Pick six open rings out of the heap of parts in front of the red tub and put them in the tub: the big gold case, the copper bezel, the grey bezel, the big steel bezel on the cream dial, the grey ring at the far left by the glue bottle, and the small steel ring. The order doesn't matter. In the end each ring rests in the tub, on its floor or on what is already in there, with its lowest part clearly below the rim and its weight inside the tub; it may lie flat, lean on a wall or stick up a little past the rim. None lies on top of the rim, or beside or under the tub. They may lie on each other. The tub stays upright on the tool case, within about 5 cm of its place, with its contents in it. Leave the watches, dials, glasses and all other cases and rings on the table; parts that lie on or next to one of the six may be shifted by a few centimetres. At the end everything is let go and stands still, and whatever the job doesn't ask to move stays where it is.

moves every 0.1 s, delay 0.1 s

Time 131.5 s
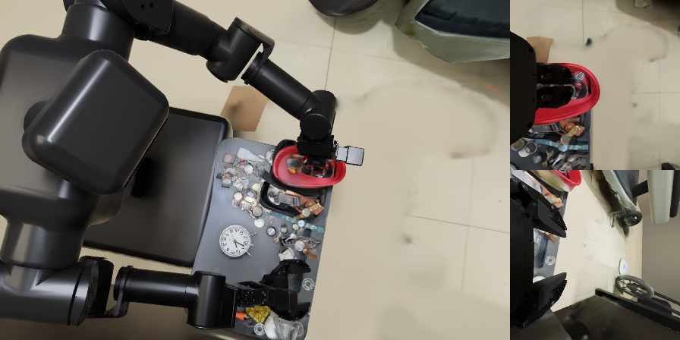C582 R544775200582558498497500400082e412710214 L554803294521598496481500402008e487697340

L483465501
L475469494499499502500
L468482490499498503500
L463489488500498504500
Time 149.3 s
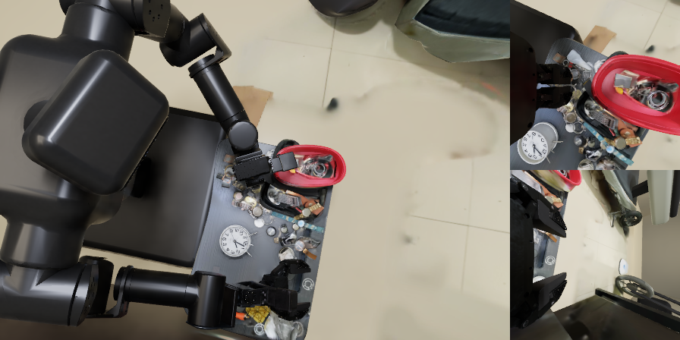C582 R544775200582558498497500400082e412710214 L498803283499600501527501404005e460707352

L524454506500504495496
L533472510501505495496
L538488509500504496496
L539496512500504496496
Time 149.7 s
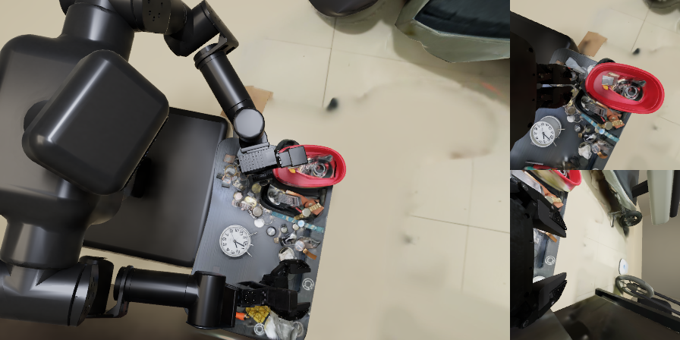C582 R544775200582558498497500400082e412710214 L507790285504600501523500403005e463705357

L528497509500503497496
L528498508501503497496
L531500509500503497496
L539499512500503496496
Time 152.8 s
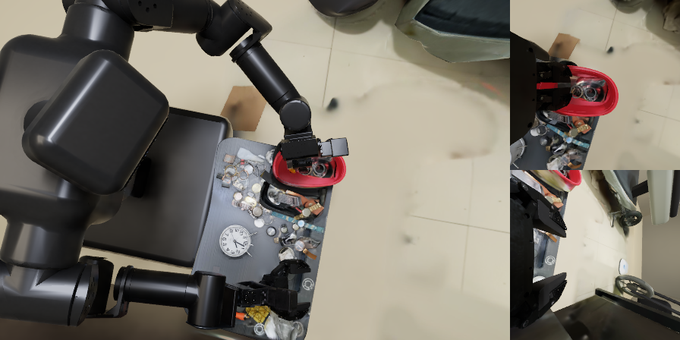C582 R544775200582558498497500400082e412710214 L537795295514599502510501400012e482698355

L462488501500510503500
L476494501500506502500
L475499501500507502500
L468500501501510502500
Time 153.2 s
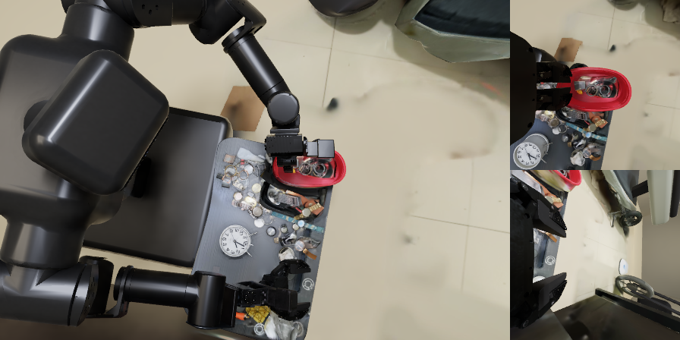C582 R544775200582558498497500400082e412710214 L526790295511599500499500400012e478698362

L459501501501512503500
L459503501501513503500
L461506502501513503500
L463507501501512503500
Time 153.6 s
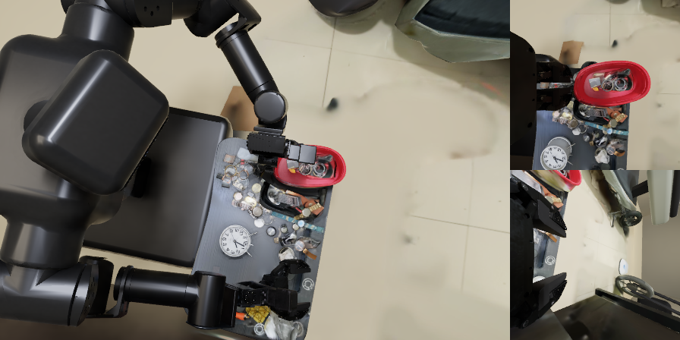C582 R544775200582558498497500400082e412710214 L512791295508600500483501402012e475698365

L464509500501512503500
L464512500500512503500
L462514501501512503500
L476509502501507502500
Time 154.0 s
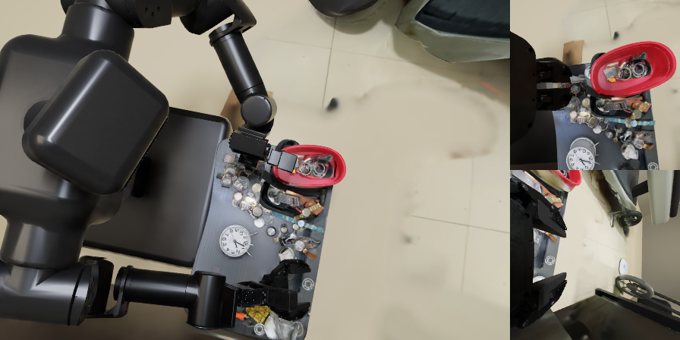C582 R544775200582558498497500400082e412710214 L498795295504600500467501406012e472698366

L476511500500506502500
L475514499500507502500
L469516500501508502500e487507496
L475513500500506502500e488507496
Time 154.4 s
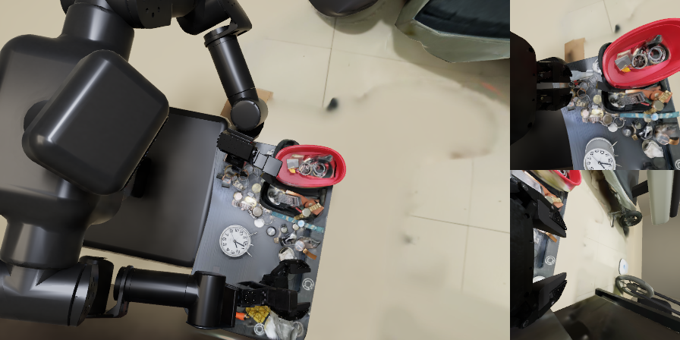C582 R544775200582558498497500400082e412710214 L489799295502600500457501410012e470699366

L482513500
L490513501
L493512500
L494510499
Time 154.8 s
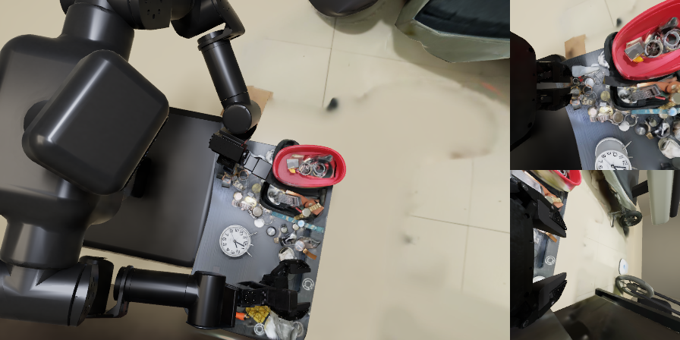C582 R544775200582558498497500400082e412710214 L483804295500600500454500411012e467701365

L495508499
L495507500
L494507500
L494508500
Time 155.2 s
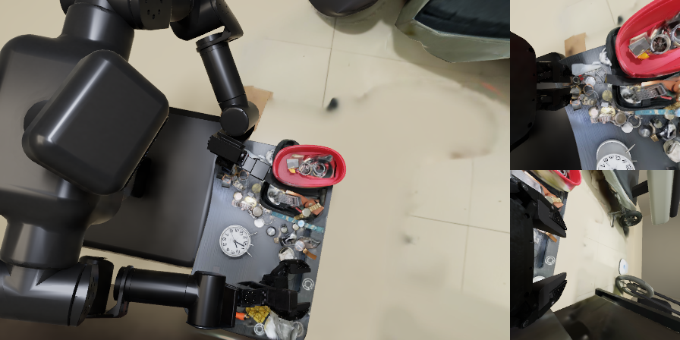C582 R544775200582558498497500400082e412710214 L482808295500600500454500411012e466702364

L495506499
L497503500
L498501499
hold
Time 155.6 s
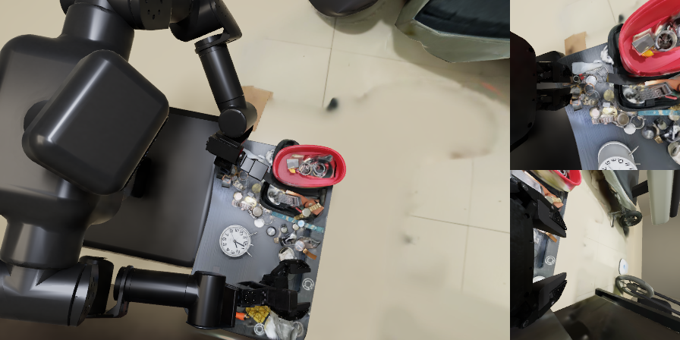C582 R544775200582558498497500400082e412710214 L480809295500600500454500411012e466702363

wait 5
L502505499
L503510499
L504510498
L504508498
L504507498
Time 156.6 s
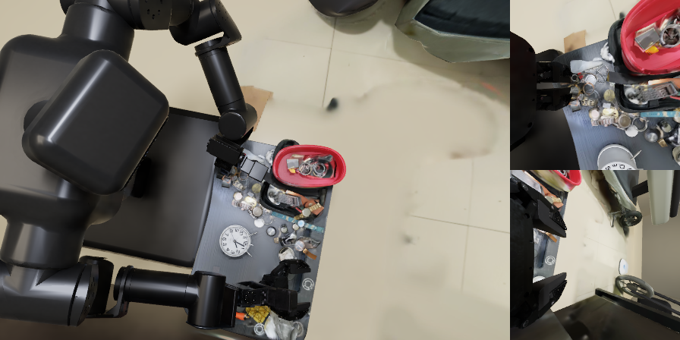C582 R544775200582558498497500400082e412710214 L480813294500600500454500411012e466703361

L503504499
L503504500
L502506499
L502506500501501499500
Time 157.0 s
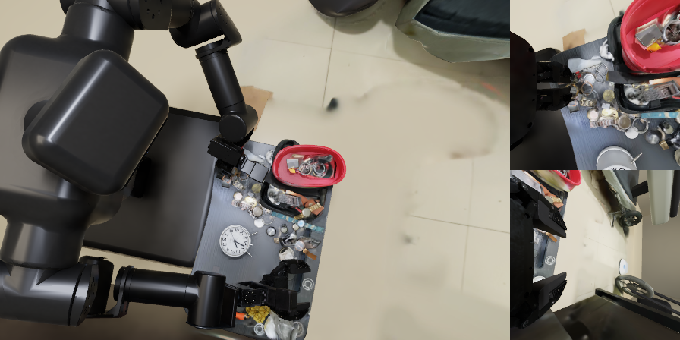C582 R544775200582558498497500400082e412710214 L481815294500600500454500411012e466703360

L502502500
L502500499
L503500500
L502500500
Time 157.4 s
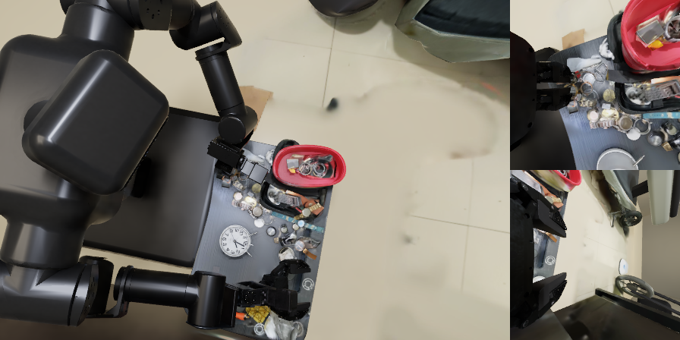C582 R544775200582558498497500400082e412710214 L481816294500600500453501412012e466704359

L502499501
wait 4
L500500500500500501488
L500500500500500501488
L501500500500500500493
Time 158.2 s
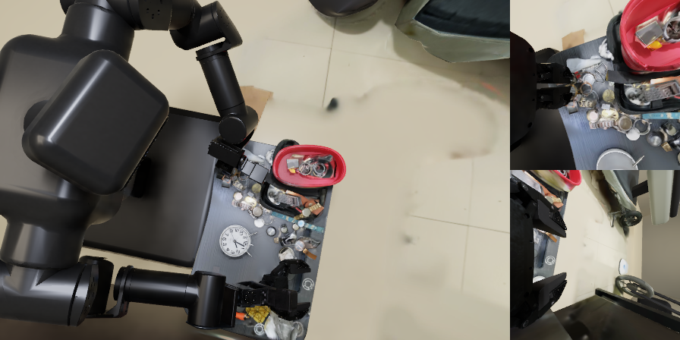C582 R544775200582558498497500400082e412710214 L481816294500600501453501412006e466704359

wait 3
L500499499
L499498499
L501491502
L502486506
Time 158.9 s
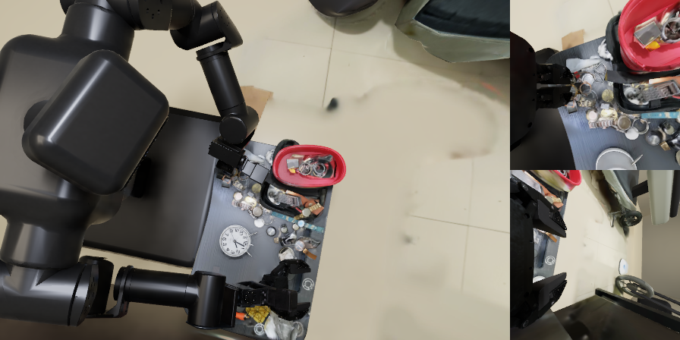C582 R544775200582558498497500400082e412710214 L481815294500600500453500412005e467703359

L504482509
L504481510
L502488507
L501497504
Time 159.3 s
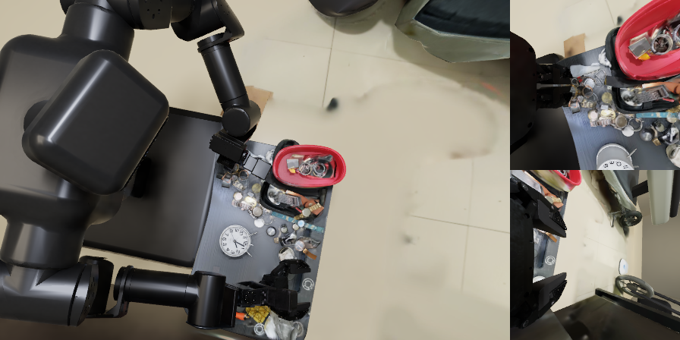C582 R544775200582558498497500400082e412710214 L483809297500600500453500412005e467702363

L498500501
L498500501
L498500501
hold
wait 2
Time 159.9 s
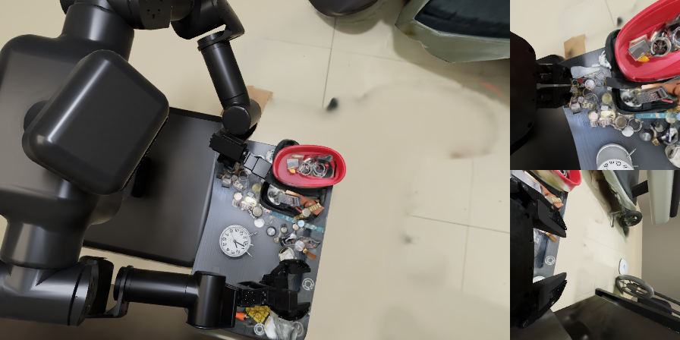C582 R544775200582558498497500400082e412710214 L483808297500600500453500412005e467701365

hold
L507484500
L514468500
L534462497498498498496
L546463496498497497496
L548473497499497497496
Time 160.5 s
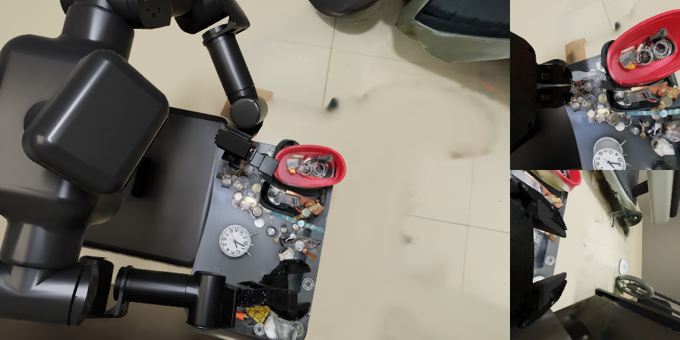C582 R544775200582558498497500400082e412710214 L490797297500600500454500411005e470699367

L543481496499498497496
L540486498499498498496
L526491498
L528496498499498498496
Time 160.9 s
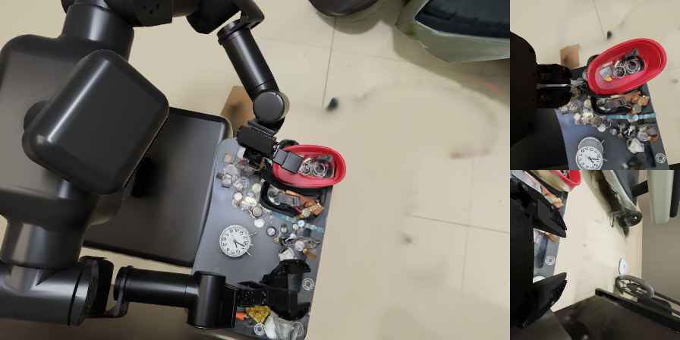C582 R544775200582558498497500400082e412710214 L505790297503600499456500410005e477696366

L531499497
L542498498499498498496
L529497498499498498496e508499490
L527505498e507501488
